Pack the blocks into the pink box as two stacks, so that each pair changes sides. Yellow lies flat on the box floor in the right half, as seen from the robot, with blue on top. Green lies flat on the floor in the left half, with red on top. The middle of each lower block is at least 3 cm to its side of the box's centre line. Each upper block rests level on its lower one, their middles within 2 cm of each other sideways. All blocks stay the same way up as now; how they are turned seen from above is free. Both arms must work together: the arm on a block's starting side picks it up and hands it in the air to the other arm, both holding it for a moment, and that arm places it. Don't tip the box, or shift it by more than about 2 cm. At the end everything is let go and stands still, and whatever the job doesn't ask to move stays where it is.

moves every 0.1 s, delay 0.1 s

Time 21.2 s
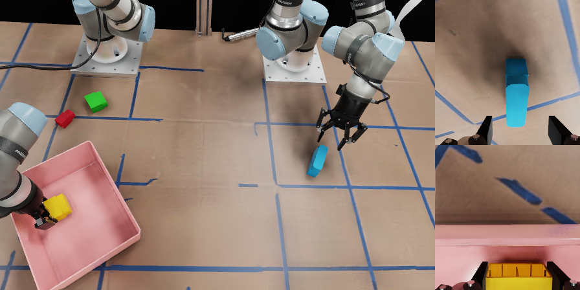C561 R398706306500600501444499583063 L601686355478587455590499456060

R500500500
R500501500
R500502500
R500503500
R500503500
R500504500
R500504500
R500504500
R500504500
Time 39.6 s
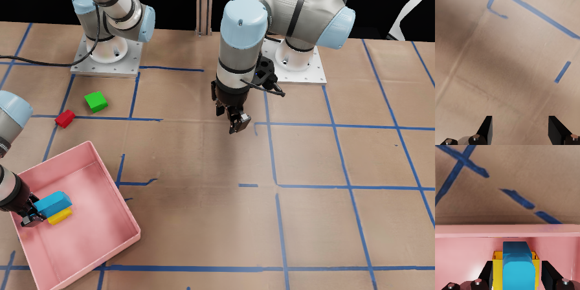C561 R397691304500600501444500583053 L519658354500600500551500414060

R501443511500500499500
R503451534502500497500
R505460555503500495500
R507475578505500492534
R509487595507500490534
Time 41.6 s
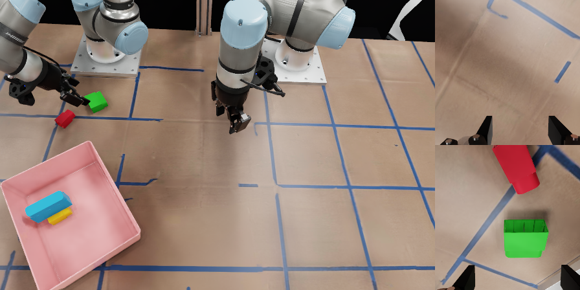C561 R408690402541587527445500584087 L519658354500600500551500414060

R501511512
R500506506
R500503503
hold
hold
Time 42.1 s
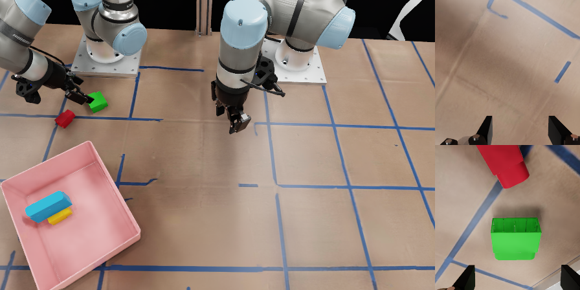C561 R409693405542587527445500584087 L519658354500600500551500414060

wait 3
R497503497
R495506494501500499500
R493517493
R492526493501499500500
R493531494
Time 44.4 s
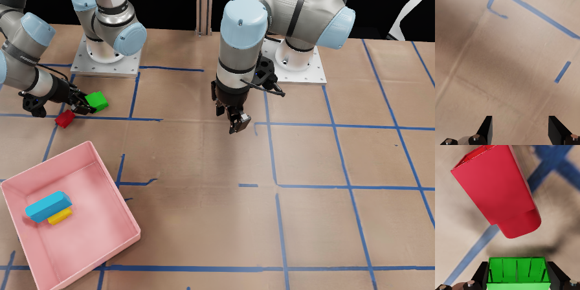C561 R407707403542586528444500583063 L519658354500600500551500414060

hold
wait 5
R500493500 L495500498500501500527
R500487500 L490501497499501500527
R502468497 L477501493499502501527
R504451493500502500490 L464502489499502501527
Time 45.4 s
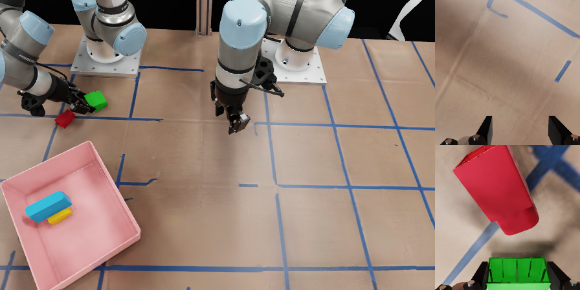C561 R406704403542586528444500583063 L518658354500600500550500413073

R513435476500505500490 L446502483498504503514
R522425460500507500490 L431503479498506504500
R532428439500510500490 L418503475497508506500
R541434423500512500490 L409504473496510507500
R547447410500514500490 L404504472496511508500
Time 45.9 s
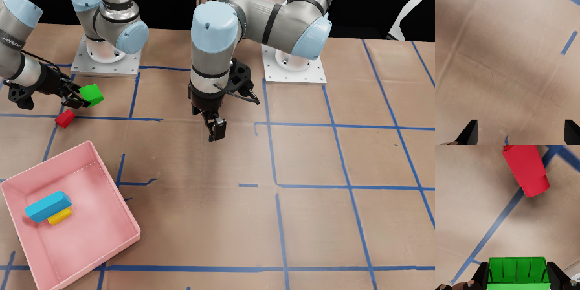C561 R411685392543587525450500586063 L499658348496600498545500411087

R552458402500515500490 L402504472496512509500
R555470397500515500490 L401504472496513509500
R557478394500515499490 L400505472496513509500
R556485395500514499490 L406505473497511508500
R555491397500513499490 L411504475497510507500
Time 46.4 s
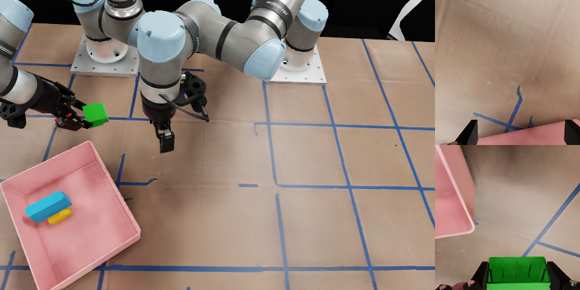C561 R425674361546587518464500593063 L470659340486599495534500406087

R549495409501511499490 L424504478498508506500
R543498420501508500490 L434504482499506504500
R534500439501506500490 L450503487499504503500
R526501454500504500490 L463503490500503502500
R517502471 L476502494
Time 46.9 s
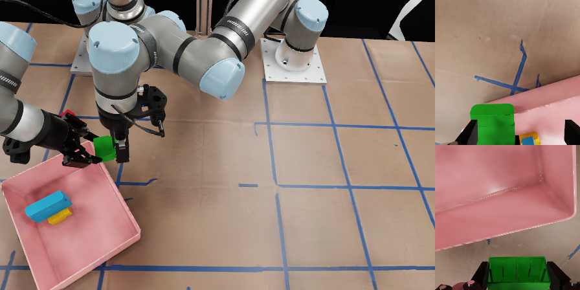C561 R437672336548587514473500596063 L449660335481598494527499404087

R510502483 L486502497
R506502491 L493501499
R504501496 L496501500
R503501498 L498501500
R502501499
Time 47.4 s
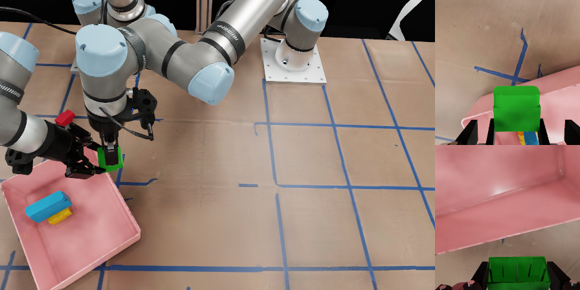C561 R439673332548587513474500597063 L446660334480598494526500403087

hold
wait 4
L501505500
L502509500
L503519499
L503528499
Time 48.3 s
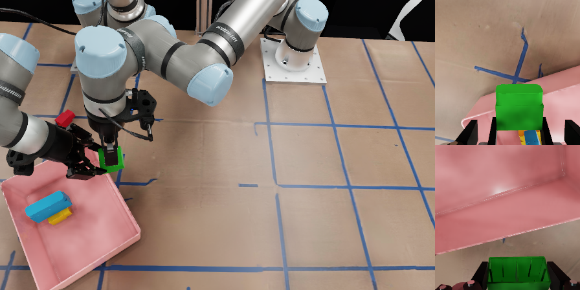C561 R440673332549586513474500597063 L446662334480598495526500403087

L503531499
L503532499
L502528499
L502524500
L501519500
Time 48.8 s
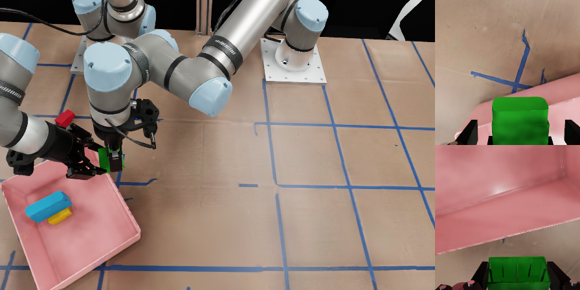C561 R440673332548586513474500597063 L446670334480598495526500403087

L501516500
L501511499
L501507499
L501504499500499500460
L501502499500499500460
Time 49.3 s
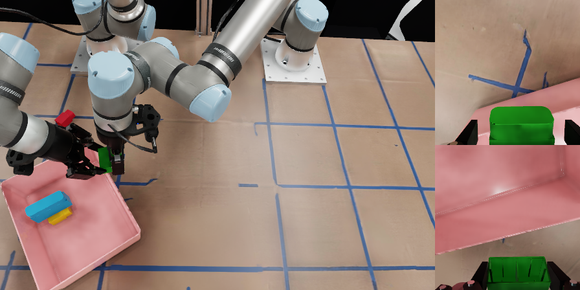C561 R440673332548586513474500597063 L446674334480598495526500403087

L501500500500499500460
hold
L501499500500500500460
L501499500500500500460
L501499500500500500460
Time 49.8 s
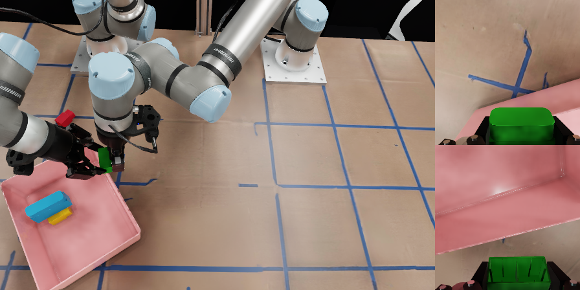C561 R440673332548587513474500597063 L446674334480598495527500404062

L501499500500500500460
hold
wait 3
R500500501500500500525
R500500501500499500525
R500500501500499500525
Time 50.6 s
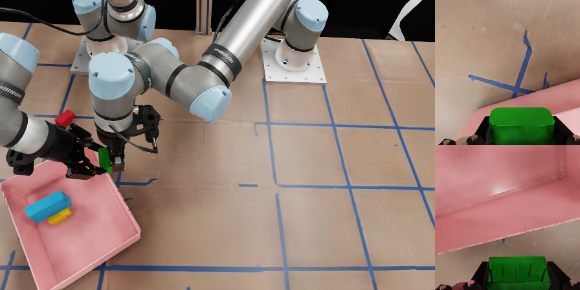C561 R440673332548587513474500597063 L446674334480598495527500404062

R500500501500499500525
R494500499500499500525
R489499497500500500509
R473497494500499500500
R459495491
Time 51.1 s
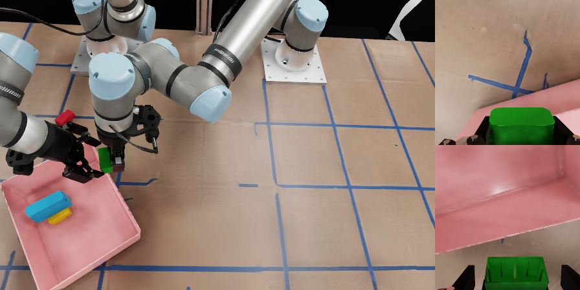C561 R438672332549586513473500596087 L446674334480598495527500404062

R444496504500494500500 L499498494
R434497518500489500500 L497497489499499500490
R430501537500482500500 L493495474499497500490
R429503553500477500500 L489496460500495500490
R432504564500472500472 L485502441500490500490
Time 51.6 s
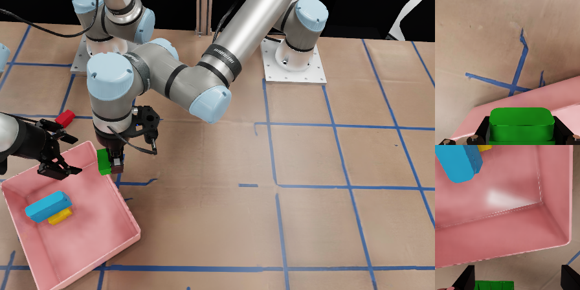C561 R421672337547586518463500593087 L445673330480598494528500404062

R436506573500469500472 L481508426500486500490
R440508577500467500472 L480527422500482500490
R443510579500466500490 L480544422500479500490
R445514580500466500481 L484559437500480500490
R446519580501466500500 L488570451500481500490
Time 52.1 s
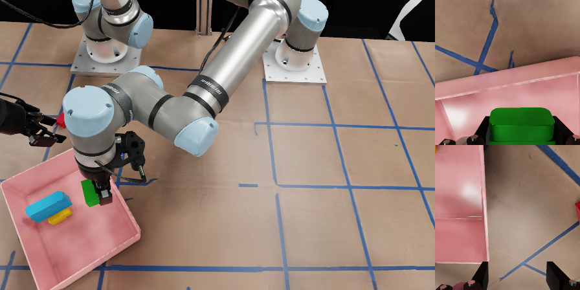C561 R403674359538587533435500576059 L439679309481598490543500410062

R449527575501469500500 L492569468500485500490
R452534570501472500500 L495565479500488500490
R462540556500478500500 L497555488500492500490
R470543543500482500500 L498547493500495500490
R481538528500488500500 L499537496
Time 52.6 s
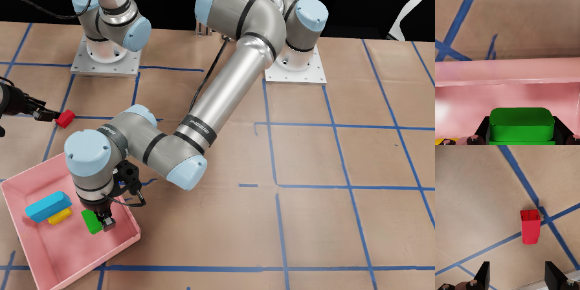C561 R389684380527586543416500554059 L437697301483598488555499417062

R488532517500492500500 L500531499
R493523510500495500500 L500524500
R496514505 L500518500
R498508503 L500513500
R499505502 L500509500
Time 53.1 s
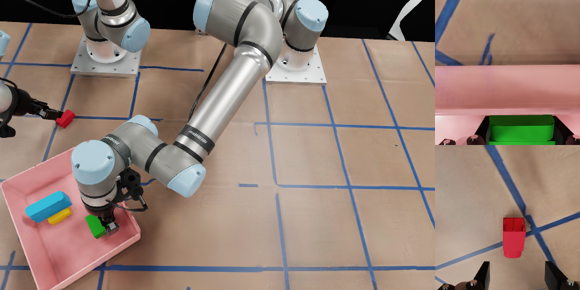C561 R387691384524586544412500548059 L437704301483598488556499417062

R499503501 L500506500
R499502501 L500505500
L500504500
L500503500
hold
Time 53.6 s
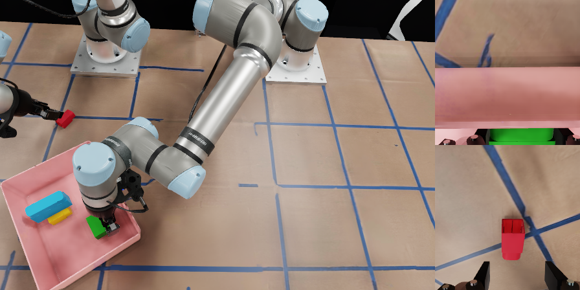C561 R386692385524586544412500547059 L437706300483598488556500417062

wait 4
L500500500
L500501500
L500502500
L500502500
L500503500
L500504500
L500504500
L500505500
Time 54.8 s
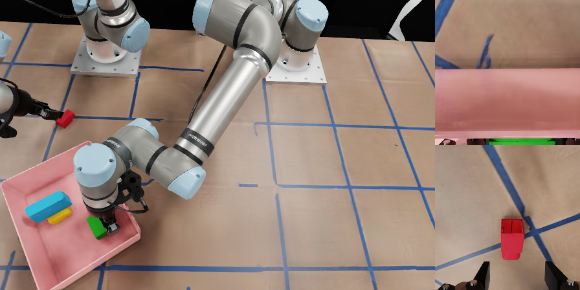C561 R386692385524586544412500547059 L437707300483598488556500417062

L500505500
L500505500
L500506501
L500500500
hold
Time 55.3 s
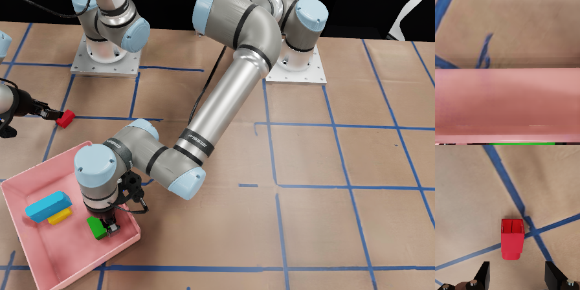C561 R386692385524586544412500547059 L437707300483598487556499417062

L500499500
L500498500
hold
hold
hold
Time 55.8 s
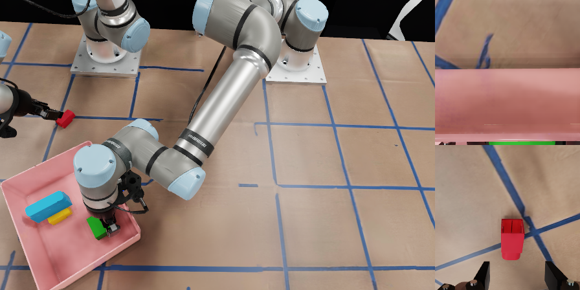C561 R386692385524586544412500547059 L437707300483598488556500417062

hold
R500504497 L500500500500500500522
R500508494500501500500 L500502500500500501522
R500518493 L500502500500500501522
R500528492500502500500 L500502500500500501522
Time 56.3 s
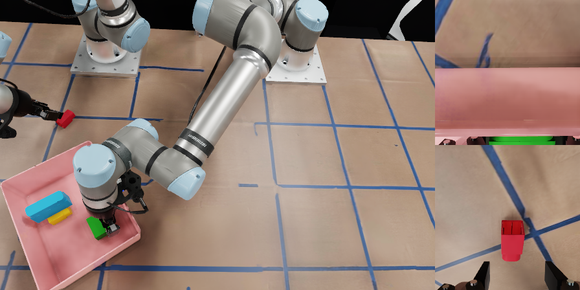C561 R386693384524587544412500548059 L437707300483598488556500417066

R500532494 L501495501500500500518
R500533497 L501488502
R501530500 L504469503
R501526501 L506451504
R501521501 L509428506
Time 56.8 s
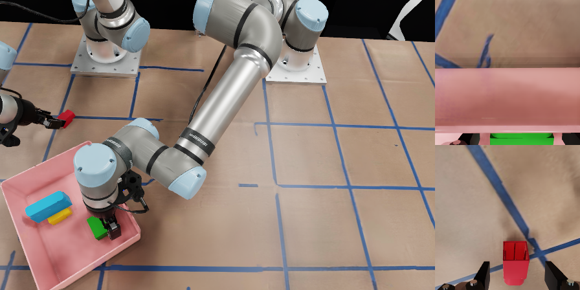C561 R386701382524587543413500549059 L438703301483598488556500417084

R501517501 L511410508
R502512502 L512400509
R502508502 L513394509
R502504502501500500460 L512403508
R502502502501500500460 L511414508
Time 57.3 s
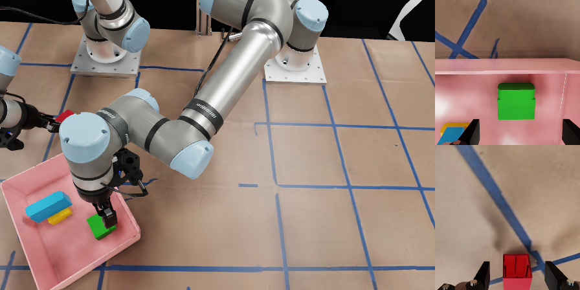C561 R386705382524587543413500549059 L441677303483598488556500417084

R501501502501500500460 L508433506
L506449505
R501500502501500499460 L504466503
R500500501500500499466 L502479502
R500500501500500499469 L501487501
